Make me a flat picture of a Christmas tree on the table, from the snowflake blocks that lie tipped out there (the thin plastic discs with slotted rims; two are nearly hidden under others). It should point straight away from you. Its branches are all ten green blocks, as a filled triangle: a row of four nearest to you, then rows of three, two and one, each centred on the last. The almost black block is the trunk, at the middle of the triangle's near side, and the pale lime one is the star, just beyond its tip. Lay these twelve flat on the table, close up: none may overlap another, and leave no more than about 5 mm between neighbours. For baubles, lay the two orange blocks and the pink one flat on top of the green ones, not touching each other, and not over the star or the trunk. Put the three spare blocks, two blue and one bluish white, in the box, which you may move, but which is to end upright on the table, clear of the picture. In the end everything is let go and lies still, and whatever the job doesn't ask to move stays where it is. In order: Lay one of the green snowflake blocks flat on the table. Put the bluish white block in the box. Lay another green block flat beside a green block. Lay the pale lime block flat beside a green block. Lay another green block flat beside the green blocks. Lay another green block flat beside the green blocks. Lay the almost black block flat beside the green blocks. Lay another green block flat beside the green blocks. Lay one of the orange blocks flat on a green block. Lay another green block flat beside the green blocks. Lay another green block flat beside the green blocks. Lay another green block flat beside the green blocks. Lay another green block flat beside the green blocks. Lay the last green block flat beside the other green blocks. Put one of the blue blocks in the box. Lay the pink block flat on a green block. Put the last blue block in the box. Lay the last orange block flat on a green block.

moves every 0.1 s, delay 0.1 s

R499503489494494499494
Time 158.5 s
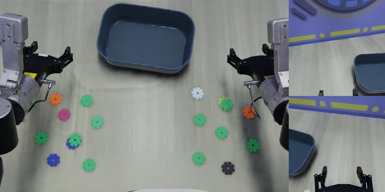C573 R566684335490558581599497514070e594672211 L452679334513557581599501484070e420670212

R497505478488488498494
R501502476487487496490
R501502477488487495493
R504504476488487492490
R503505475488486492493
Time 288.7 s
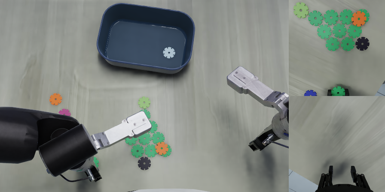C573 R574700285500600500576500565042e631602242 L472712271500600500550500414032e406606273

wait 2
L512497506
L524494511
L531497515
L528501513
L523502510
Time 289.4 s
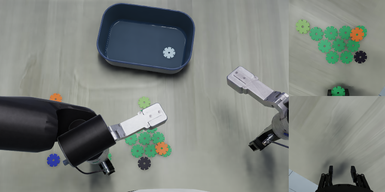C573 R574700285500600500576500565042e631602242 L483710276500600500551500414032e414606278

L519503507
L514502505
L509505502
L507508501
L506508501
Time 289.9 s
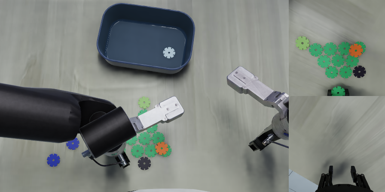C573 R574700285500600500576500565042e631602242 L489712279500600500551500414032e421608282

L505507500
L503505500
L502506499
L502507500e506501502
L502508499e506501502
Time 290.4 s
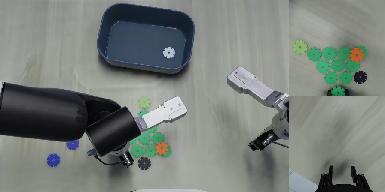C573 R574700285500600500576500565042e631602242 L491715279500600500551500414032e423609283

L500504500
L499502500
L499502499
hold
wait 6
L500500500500500500514
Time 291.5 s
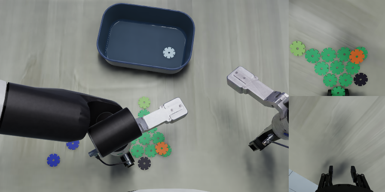C573 R574700285500600500576500565042e631602242 L491716279500600500550500414032e424610283

L500500500500500500512
L500500500500500500509
hold
hold
hold
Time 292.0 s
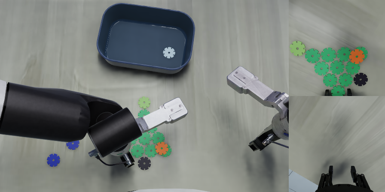C573 R574700285500600500576500565042e631602242 L491716279500600500550500414043e422609282

hold
L493492499
L486483498
L475484498
L469489497
L465495495
L465497495
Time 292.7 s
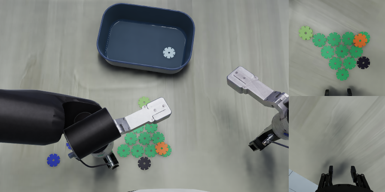C573 R574700285500600500576500565042e631602242 L479711278500600500550500413043e412605277

L464498495
L464498495
L466499495
L468500495
L471500496
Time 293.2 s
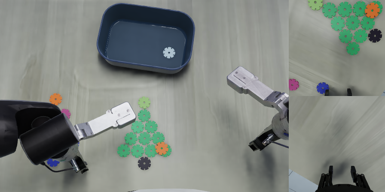C573 R574700285500600500576500565042e631602242 L461711275500600500550500413043e397603265

L476499496
L481499497
L485499498
L488501499
L491502499
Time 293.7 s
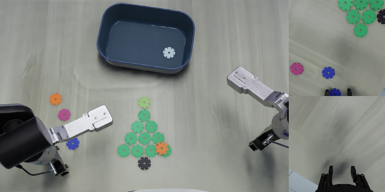C573 R574700285500600500576500565042e631602242 L452712274500600500550500414043e390603255

L492501499
L493501500
L493501500
L493501499
L493501500
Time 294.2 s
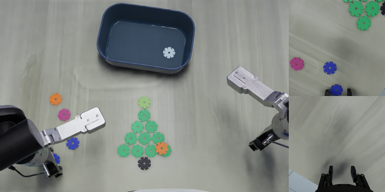C573 R574700285500600500576500565042e631602242 L448713273500600500550500414043e388603252

L496500500
L499499501
hold
hold
hold
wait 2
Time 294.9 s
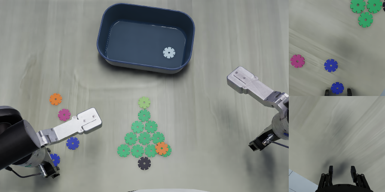C573 R574700285500600500576500565042e631602242 L447713273500600500550500414043e387603251

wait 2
L500505500
L500510500
L499510500
L499508499
L500506499e499509499
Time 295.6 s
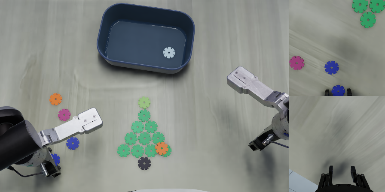C573 R574700285500600500576500565042e631602242 L447716274500600500551500414043e388604252

L500505499e499509498
L499504499500500500481
L499502500500500500481
L499501500500500500487
L499501499500500500493
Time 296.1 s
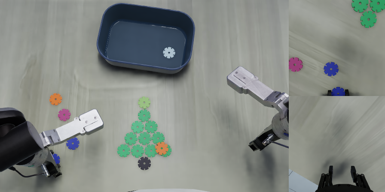C573 R574700285500600500576500565042e631602242 L447717273500600500550500413032e387605252

L499501499500500500494
L499501500500500500493
L505480509
L511459518
L510468518
L505489509
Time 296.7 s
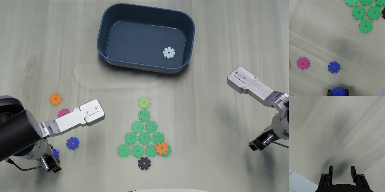C573 R574700285500600500576500565042e631602242 L450707278500600500551500414032e388602253

L501498500
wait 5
L508496513
L514492524
L517490531500500501504
L517490531500500501490e524482529
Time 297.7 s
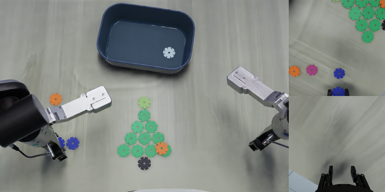C573 R574700285500600500576500565042e631602242 L454704285500600499551499414032e392600258

L517490533e526478527
L515490534501500501504
L515491531
L517491530501500500490
L518490531e528481519
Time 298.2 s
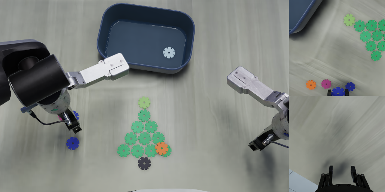C573 R574700285500600500576500565042e631602242 L463699300500600500551500414032e404593270

L517491530501500500504e530478518
L515492533
L516495532500500500490
L516496531
L517499529500500501504e532494514
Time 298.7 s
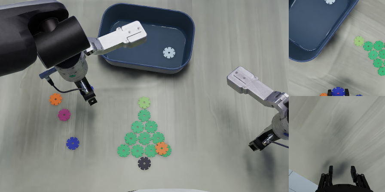C573 R574700285500600500576500565042e631602242 L471695316501600500551499414032e418588278

L518501530e536495514
L517500531501501501490
L516501532
L517503531500500500504
L517502530
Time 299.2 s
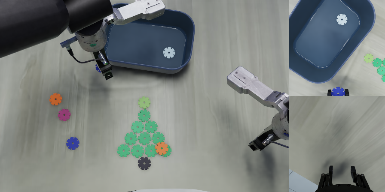C573 R574700285500600500576500565042e631602242 L480695331500600499550499413032e433589284

L517505529501500500490
L517507530
L516508528500500501504
L512517521
L508525514500500500490e517532503
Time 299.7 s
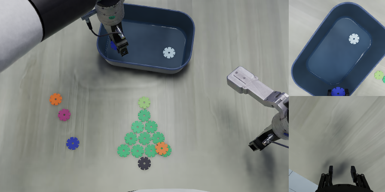C573 R574700285500600500576500565042e631602242 L488698346500600500550500414032e448596288

L505526507e510532502
L507522504499499499504
L505515503
L502512503500500500490
L501511502
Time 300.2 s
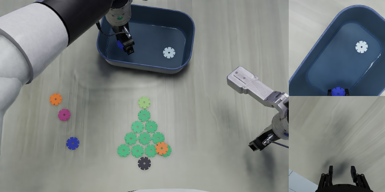C573 R574700285500600500576500565042e631602242 L490706349501600500551500414032e454607288

L501511501500500501504
L501510501e501515499
L501508501500501500490e499513499
L504509498
L500508501500499500504
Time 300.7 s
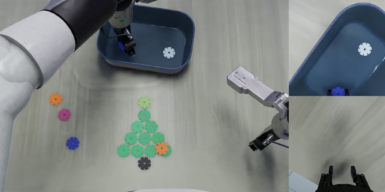C573 R574700285500600500576500565042e631602242 L490710350500600500550500414032e456612288

L501508500
L501505500500500500490
L500503500
L499502500500501500504
L499502500
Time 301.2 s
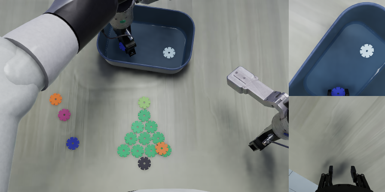C573 R574700285500600500576500565042e631602242 L491712350500600500550500414032e457613288

L499502500500500500490
hold
L500501499500500500504
hold
L501500499500500500490
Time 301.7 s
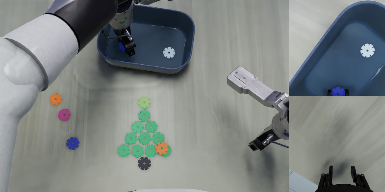C573 R574700285500600500576500565042e631602242 L491712350500600500550500414032e457613288

hold
L500500500500500500504
hold
L500500500500500500490
L500500500500500500514
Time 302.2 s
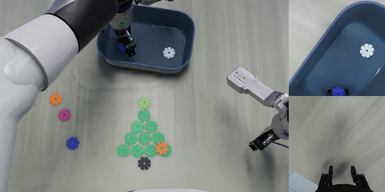C573 R574700285500600500576500565042e631602242 L491712350500600500550500414032e457613288

L500500500500500500513
L500500500500500500509
hold
hold
hold
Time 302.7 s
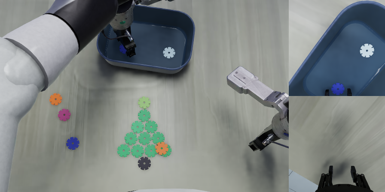C573 R574700285500600500576500565042e631602242 L491712350500600500550500414043e454611288

hold
L497486497
L495473494
L489460491
L485456485
L480470480
L478486476
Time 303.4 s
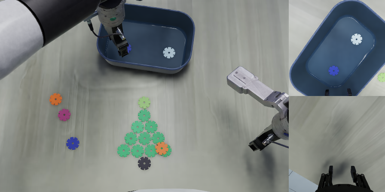C573 R574700285500600500576500565042e631602242 L485697343500600501550501414043e441600287

L479496473
L479497475e470484490
L478498473e473482489
L475498476
L477503476
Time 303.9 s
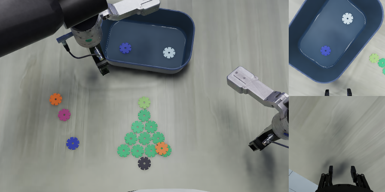C573 R574700285500600500576500565042e631602242 L474696329500600500550500414043e424593282

L477508474
L479509475e482490489
L480513476e486490491
L478515478
L480518477
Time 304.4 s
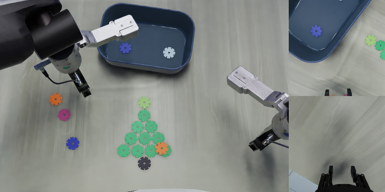C573 R574700285500600500576500565042e631602242 L463701317500600501550501413043e413592277

L483518477
L484517480
L486514483
L489511486
L492509489
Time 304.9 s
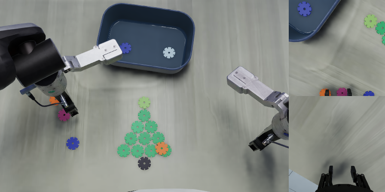C573 R574700285500600500576500565042e631602242 L456708308500600500550500414043e406594272

L493508491
L494507492
L495506493
L495505494e493508495
L495505495e493508495
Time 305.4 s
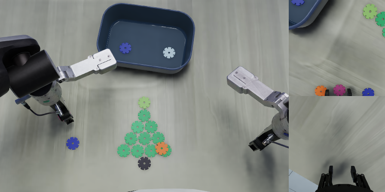C573 R574700285500600500576500565042e631602242 L453711305500600501550500413043e403596270

L496505494
L497504495
L498503497
L499502498
hold
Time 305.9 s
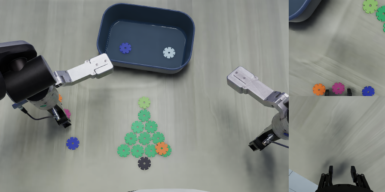C573 R574700285500600500576500565042e631602242 L452712303500600500550500414043e402598269

hold
L500506499
L500512499
L499511499
L499508500
L499506501
L499505500e498508499
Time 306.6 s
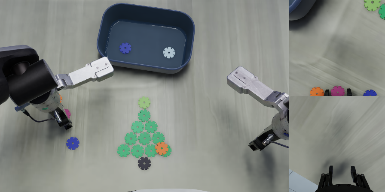C573 R574700285500600500576500565042e631602242 L452717302500600500550500414043e402600270

L500503500500500500481e498507499
L500502500500500500481
L499502500500500500488
L499502500500500500494
L499502500500500501494
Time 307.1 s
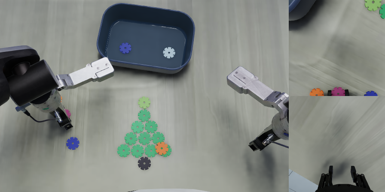C573 R574700285500600500576500565042e631602242 L452717303501600500550500414031e401601269

L499502500500500501494
L504491497500500500504
L509480495
L508483498
L503494502
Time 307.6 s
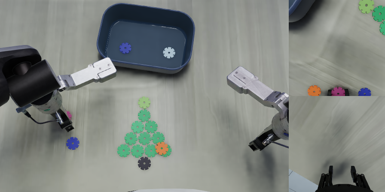C573 R574700285500600500576500565042e631602242 L454712301500600500550500414031e401600269

hold
hold
L513497494
L526494487
L530495484
L530498484e518497514
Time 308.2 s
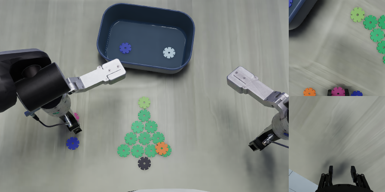C573 R574700285500600500576500565042e631602242 L462710298500600501551500414031e404600271

L532500482e523495517
L529499485
L529500485
L533500483
L532500482
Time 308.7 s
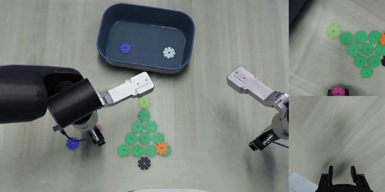C573 R574700285500600500576500565042e631602242 L477710289500600500551500414031e414600278

L529501484
L527503486
L523503487
L519502490
L513501494
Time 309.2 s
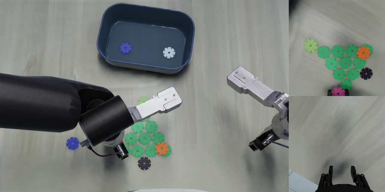C573 R574700285500600500576500565042e631602242 L489711283500600500551500414031e423602283

L510504496
L507507497
L506507497
L505507498
L503505498
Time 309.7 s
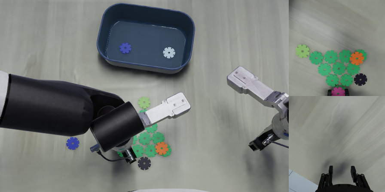C573 R574700285500600500576500565042e631602242 L493713281501600500550500414031e427604285

L502505499
L502507499
L502508499
L501505499
hold
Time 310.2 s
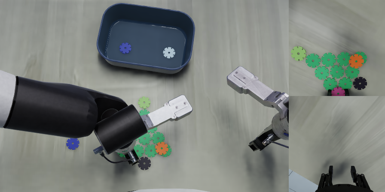C573 R574700285500600500576500565042e631602242 L493716281500600500550500414031e429605285

hold
hold
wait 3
L500499500500500500514
L500498500500500500513
L492491501500500500509
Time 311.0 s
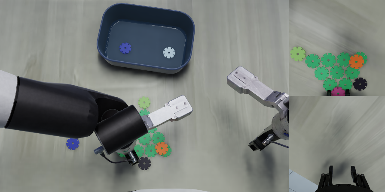C573 R574700285500600500576500565042e631602242 L494716281500600500550500414042e427605284

L485483502
L476484504
L471490504
L465495504
L463497503
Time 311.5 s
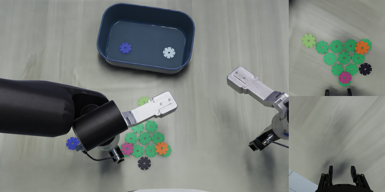C573 R574700285500600500576500565042e631602242 L482711282501600500550500413043e417601280

L468498503
L471499502
L473500502
L476500502
L481500502
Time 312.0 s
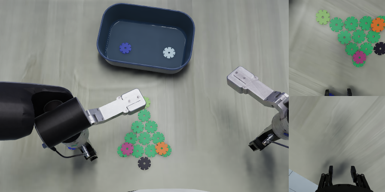C573 R574700285500600500576500565042e631602242 L467711283501600500550500413043e405599272

L487500501
L489500500
L490501501
L491501501
L492501501
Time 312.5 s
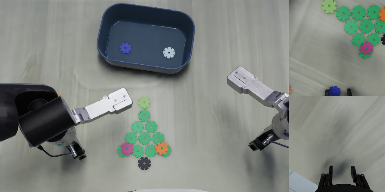C573 R574700285500600500576500565042e631602242 L462712283501600500550500413043e401599268

L492501502
L492502502
L493501502e494505494
L496500501e495505495
hold
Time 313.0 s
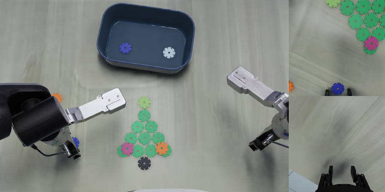C573 R574700285500600500576500565042e631602242 L459713284500600500550500414043e399600267

hold
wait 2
L499504501
L499509501
L500510499
L500508498
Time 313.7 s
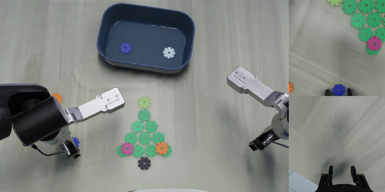C573 R574700285500600500576500565042e631602242 L458715284500600501551500414043e399602267

L500505499
L500504499
L501503499500500500481
L501501499499500500481
L500501500500500500487
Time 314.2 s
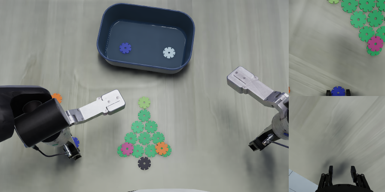C573 R574700285500600500576500565042e631602242 L459717284500600500551500414032e399602267

L500501500500500500494
L500501500500500500494
L500501500500500500493
L506480509
L511459518500500500504
L511467518
L505488508502501500490
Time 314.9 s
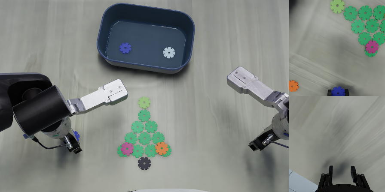C573 R574700285500600500576500565042e631602242 L461707289500600500551500414032e400599267

L501498499
L501498499500501500504
L501498499
L501499499
L501499500500500500490
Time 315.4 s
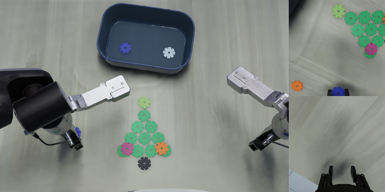C573 R574700285500600500576500565042e631602242 L461707289500600500550500414032e400597268

hold
L501499500500500500504
hold
L508495512
L515491524500500500490
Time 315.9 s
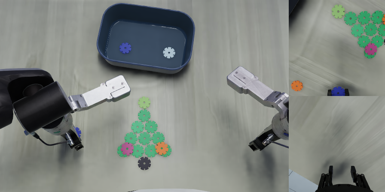C573 R574700285500600500576500565042e631602242 L462706290500600500550500414032e402596269

L519489532
L519489531500500500504e527484518
L519489531e529481517
L517489532
L517490530501499500490
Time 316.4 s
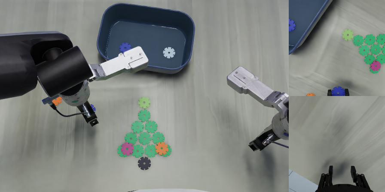C573 R574700285500600500576500565042e631602242 L472700305500600499550499413032e414591277

L518490531
L518490531501500500504e531486511
L519493530e535486512
L518494533
L518496532
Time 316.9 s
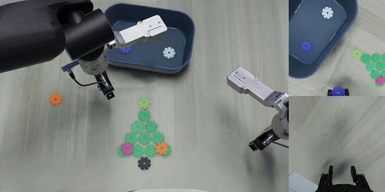C573 R574700285500600500576500565042e631602242 L481696320500600500550500414031e428588282

L519499530
L520501531e536505509
L520502530e537507508
L518504531
L518506530
